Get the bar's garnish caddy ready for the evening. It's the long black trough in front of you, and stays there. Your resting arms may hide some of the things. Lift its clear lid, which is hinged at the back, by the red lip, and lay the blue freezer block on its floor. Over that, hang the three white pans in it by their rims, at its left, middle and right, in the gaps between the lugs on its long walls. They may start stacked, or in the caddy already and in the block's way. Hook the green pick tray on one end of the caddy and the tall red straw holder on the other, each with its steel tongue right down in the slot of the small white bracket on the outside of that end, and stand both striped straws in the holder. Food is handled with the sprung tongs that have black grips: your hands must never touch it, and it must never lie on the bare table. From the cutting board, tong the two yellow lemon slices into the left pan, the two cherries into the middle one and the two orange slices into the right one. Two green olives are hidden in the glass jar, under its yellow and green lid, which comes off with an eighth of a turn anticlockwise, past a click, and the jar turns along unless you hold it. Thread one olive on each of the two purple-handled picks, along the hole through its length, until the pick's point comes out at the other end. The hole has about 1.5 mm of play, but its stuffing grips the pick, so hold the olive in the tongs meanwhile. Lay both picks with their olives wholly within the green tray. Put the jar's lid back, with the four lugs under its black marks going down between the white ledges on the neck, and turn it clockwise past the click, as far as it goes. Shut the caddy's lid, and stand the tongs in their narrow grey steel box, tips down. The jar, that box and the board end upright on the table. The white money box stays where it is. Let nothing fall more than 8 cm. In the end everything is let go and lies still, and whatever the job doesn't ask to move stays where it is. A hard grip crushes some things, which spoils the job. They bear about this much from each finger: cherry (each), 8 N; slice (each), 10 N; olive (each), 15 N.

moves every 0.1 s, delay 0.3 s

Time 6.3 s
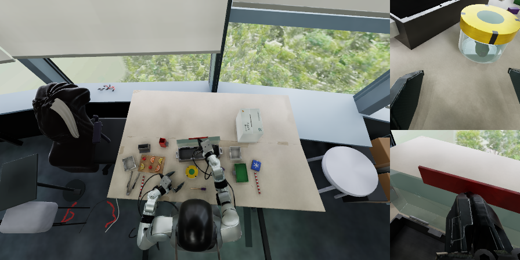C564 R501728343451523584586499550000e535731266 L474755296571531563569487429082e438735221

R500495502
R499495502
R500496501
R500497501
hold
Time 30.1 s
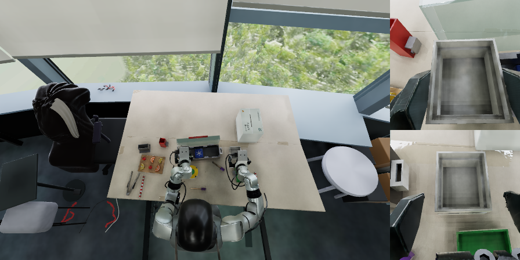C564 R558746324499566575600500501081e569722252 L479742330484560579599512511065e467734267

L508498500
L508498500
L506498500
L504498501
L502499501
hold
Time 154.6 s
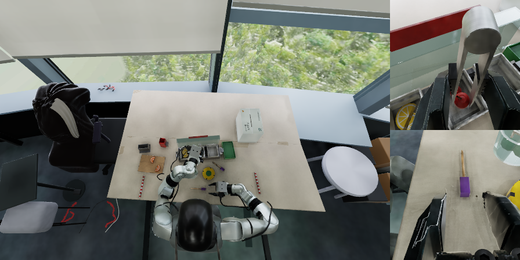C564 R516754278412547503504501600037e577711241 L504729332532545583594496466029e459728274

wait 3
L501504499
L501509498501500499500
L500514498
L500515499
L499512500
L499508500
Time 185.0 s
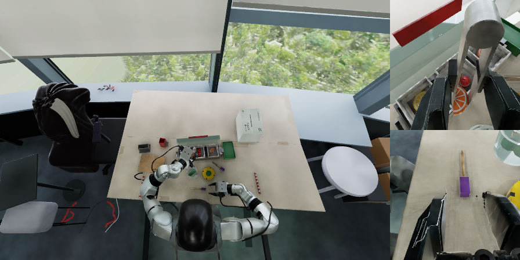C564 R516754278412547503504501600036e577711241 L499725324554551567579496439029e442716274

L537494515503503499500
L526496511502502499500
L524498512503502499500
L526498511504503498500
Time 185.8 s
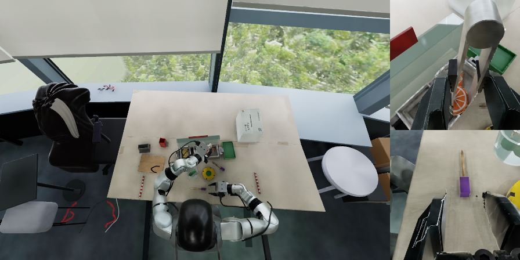C564 R516754278412547503504501600036e577711241 L519726330560550563574494434029e457716281

L512498505503502499500
L511499504503501499500
L510498503503501499500
L510497503504501498500
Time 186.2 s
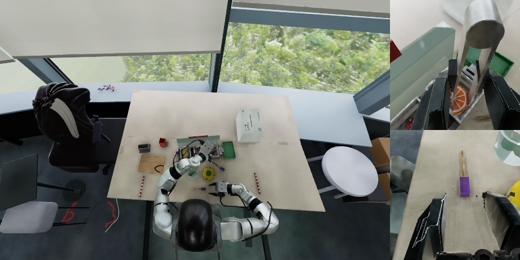C564 R516754278412547503504501600036e577711241 L524728332562548562573494432029e461716281

L509500502503502499500
L509499502503502499500
L507497501
L506495500
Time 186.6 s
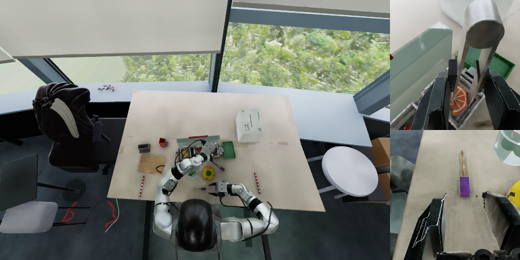C564 R516754278412547503504501600036e577711241 L526730332562547563573494432029e462716281

L505493500
L505492500
L505493500
L504493500
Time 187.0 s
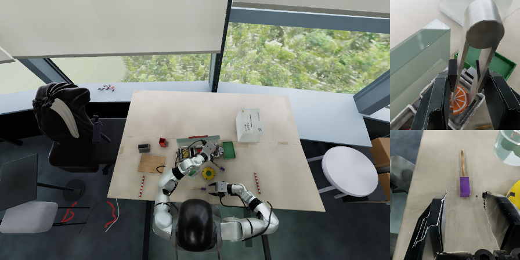C564 R516754278412547503504501600036e577711241 L527731333563547562573494431029e463716281

L503495500
L502497500
L501498500
hold
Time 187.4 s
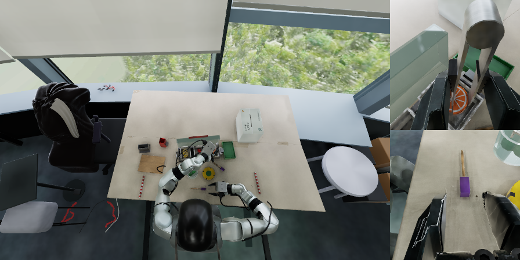C564 R516754278412547503504501600036e577711241 L528730333563545563572495431029e463716281

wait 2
L500504500500499499500
L500508500
L500511500
L500511499
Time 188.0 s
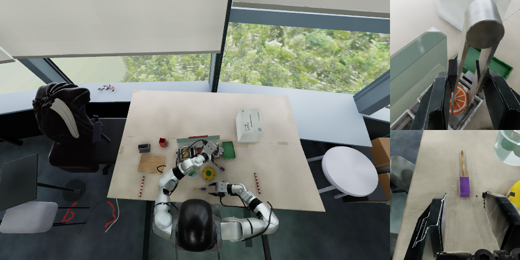C564 R516754278412547503504501600036e577711241 L528730333564545563572495431029e463716281

L501511499
L500511500
L500511500
L499511500
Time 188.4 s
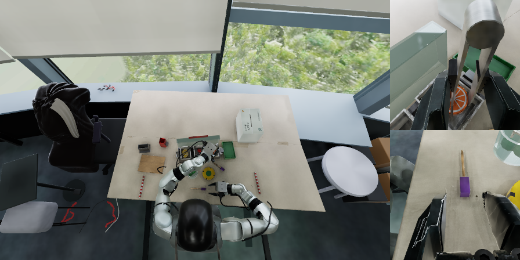C564 R516754278412547503504501600036e577711241 L528732333564544563572495431029e463718280

L499508500
L499506500
L499504500
L499504499
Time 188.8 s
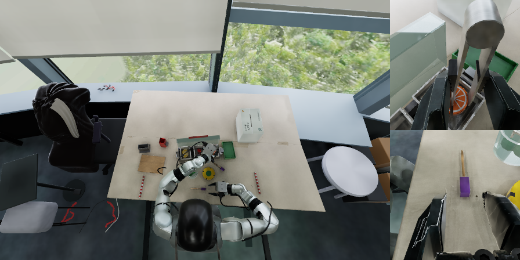C564 R516754278412547503504501600036e577711241 L528735333564544563572495431029e463719280

L499504499
L499503499
hold
hold
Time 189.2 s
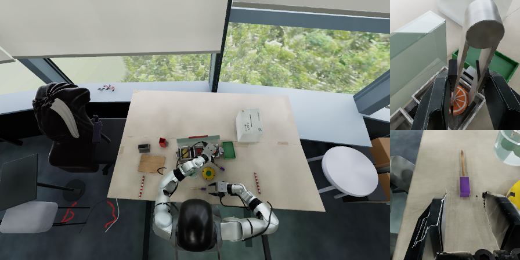C564 R516754278412547503504501600036e577711241 L528735333564544563572495431029e463719280

L500501500499500499509
hold
hold
hold
hold
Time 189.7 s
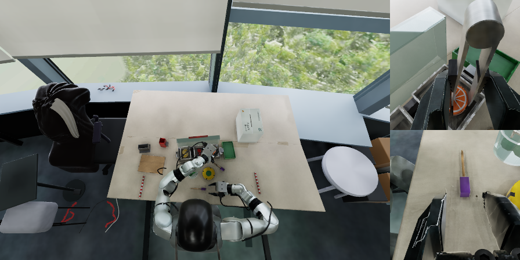C564 R516754278412547503504501600036e577711241 L528736333564544563572494431029e463720279

L500494500
L500489500
L500485499
L500483499
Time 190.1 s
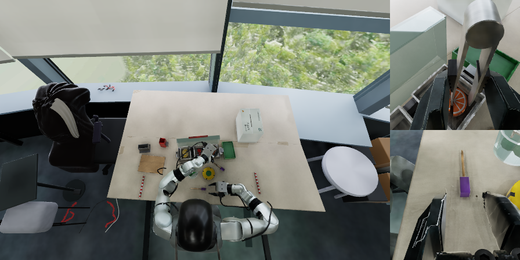C564 R516754278412547503504501600036e577711241 L528736333564544563572494431030e463719280

L500488499
L500494499
L500497500
L500497500
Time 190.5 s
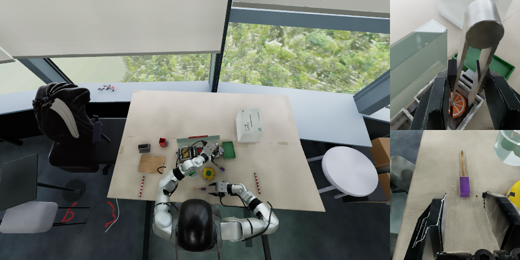C564 R516754278412547503504501600036e577711241 L528732333564544563572493431030e463718280

L500497500
hold
hold
hold
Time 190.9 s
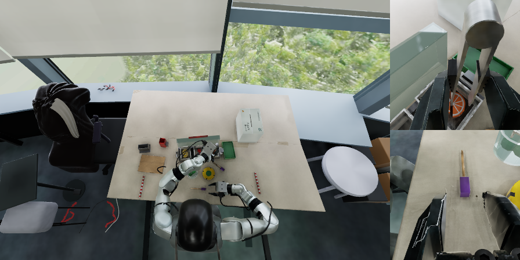C564 R516754278412547503504501600036e577711241 L528731333564544563572493431030e463717281

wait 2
R499501502500501500500 L500494500
R498502504500502500500 L500488500
R498502504 L489490490500502500500
R499501503 L478496479500504500500
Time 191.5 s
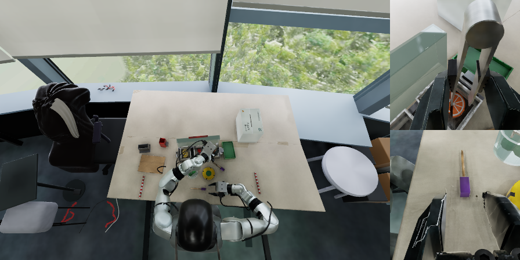C564 R516755278412547503504501600036e577712241 L528730333564544563572493431030e462717281

L473499472500505500500
L476498469500507499500
L476496469500507499500
L474497470500506499500
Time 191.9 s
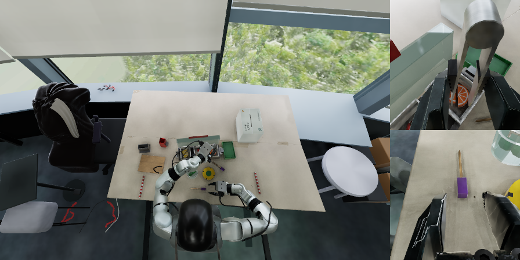C564 R516755278412547504505501600036e577712241 L522728330565544562571494430030e457717280

L475497469499507499500
L474498470499507499500
L474498470499507499500
L476498472500506498500
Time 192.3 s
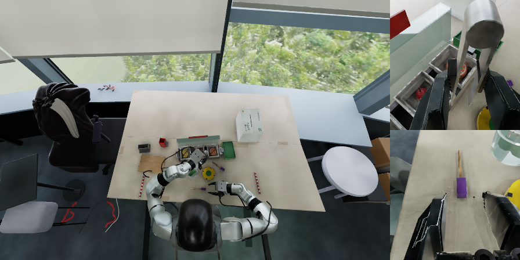C564 R516755279412547504505501600036e577712241 L511727320568544558567495426030e445719274

L479498476500505498500
L483497481500504498500
L486496485500503498500
L488498488
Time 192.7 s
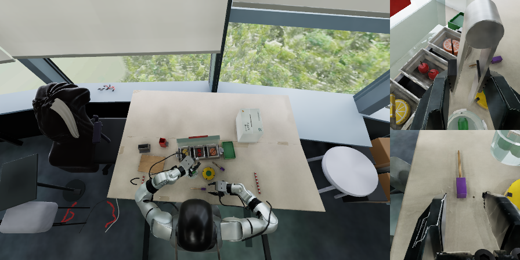C564 R516755279412547504505501600036e577712241 L501727310572545553561494421030e434719266

L490502491499502498500
L493505494
L493506497
L493506498
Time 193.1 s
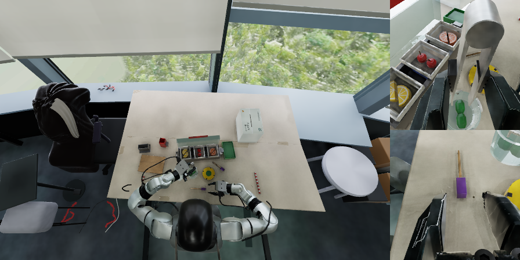C564 R516755279412547504505501600036e577712241 L496726305575544550558493419030e428717260

L493507498
L493507498500500500500
L494506499
L495504500
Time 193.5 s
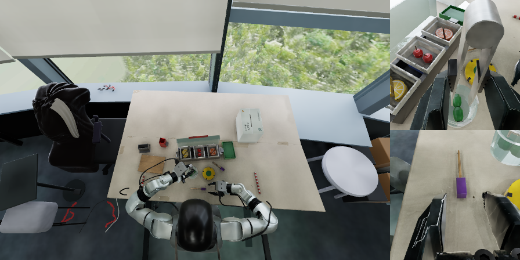C564 R516755279412547504505501600036e577712241 L494728303576543548556492418030e426718256

L497503501
L497504501
L497504501
L497504501
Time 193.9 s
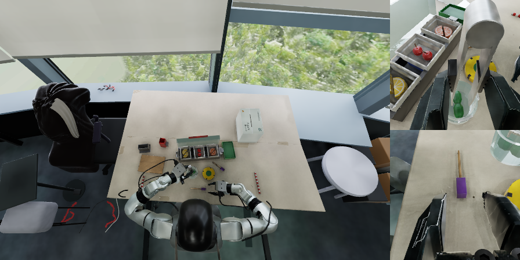C564 R516755279412547504505501600036e577712241 L493729302577543548556493417030e426718254

L497503501
L498502501
L498501501
hold
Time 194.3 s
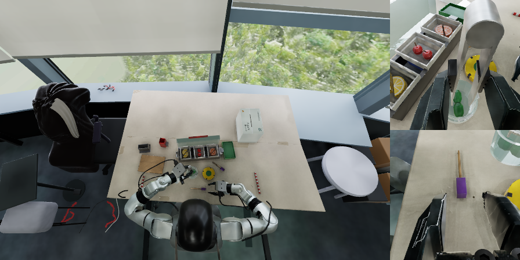C564 R516755279412547504505501600036e577712241 L493729302576543548556493417030e425718253

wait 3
R494505500 L501505500500497501500
R489510500 L501510499500494502500
R486513500 L502519498500494501500
R489512500 L502523497499497501500
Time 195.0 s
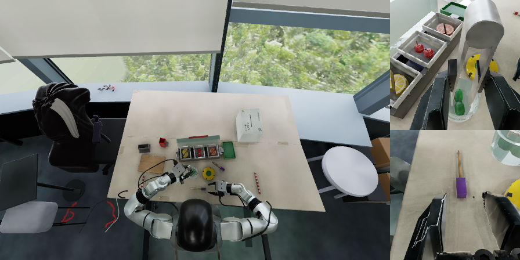C564 R515755279412547504505501600036e577713241 L492730302576544549557493418030e425718253

R491510500 L501521499
R495507499 L502511499501499501500
R496506499 L502510499
R496505499 L503510499
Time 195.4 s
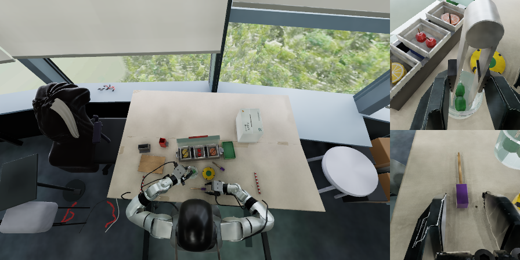C564 R511758279411546504505501600036e575717243 L492736302572545553562493422030e426722251

R495505500 L502511499500500500500
R496504499 L502510499
R496504499 L502509498500499499500
R496504499 L503509498
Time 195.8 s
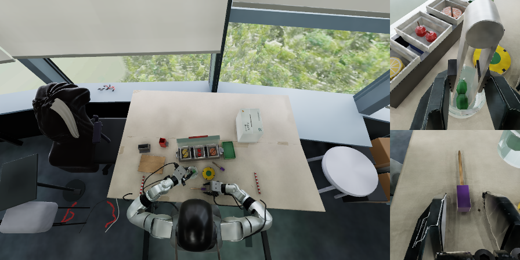C564 R509760279412547504506501600036e574719243 L492740302570545555564494423030e427724249

R496504500 L503508498
R497503500 L503505498
R499501499 L502503498
L503501498
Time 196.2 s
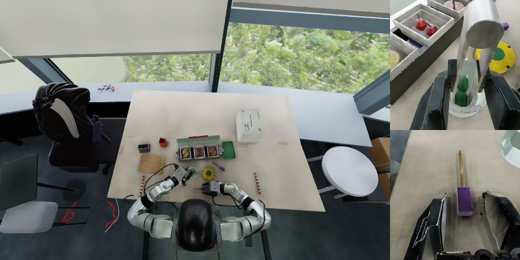C564 R507761279412547504506501600036e573720244 L492743303570545556565493424030e428725247

L503501497
L503501497
L503500497
L503499498
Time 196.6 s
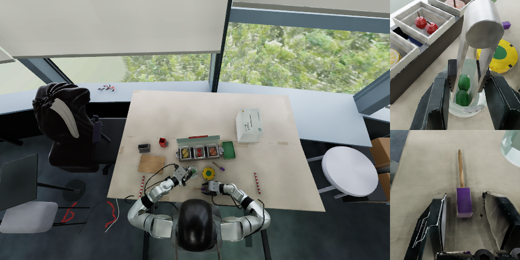C564 R507762280412547504506501600036e573720244 L492744303570545556565493424030e428725247

L502499498
L502500499
hold
hold
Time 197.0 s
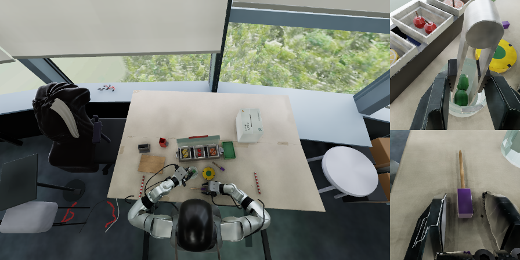C564 R507762279412547504505501600036e573720244 L492744302570545556565493424030e428726247

hold
hold
R500501500500500500464 L500500500500500501490
R500500500500500500464
